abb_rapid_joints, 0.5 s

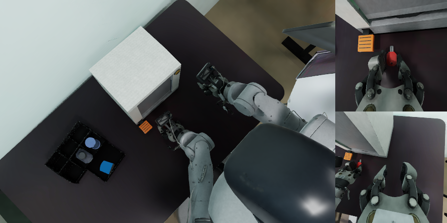R joints -98 -69 85 -133 -76 11 63, 407 -224 173, 76 9 -64, 12 -99 0, 37. L joints 83 -99 -47 -82 104 42 -43, 410 1 18, 75 8 -66, -2 -99 -15, 28. Camera 253 126 1334, 14 -13 -98, -70 -71 0
T_ROB_R: MoveAbsJ [-97.7,-69.4,84.9,-132.8,-76.1,11.4,62.8], vmax, fine, tool0;
T_ROB_R: g_MoveTo 37.5;
T_ROB_L: MoveAbsJ [82.7,-98.7,-47.3,-81.9,103.7,41.6,-42.8], vmax, fine, tool0;
T_ROB_L: g_MoveTo 27.7;

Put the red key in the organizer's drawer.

T_ROB_R: g_MoveTo 36.6;
T_ROB_L: MoveAbsJ [83.9,-94.1,-48.1,-97.6,108.5,37.7,-58.8], vmax, fine, tool0;
T_ROB_L: g_MoveTo 0.0;
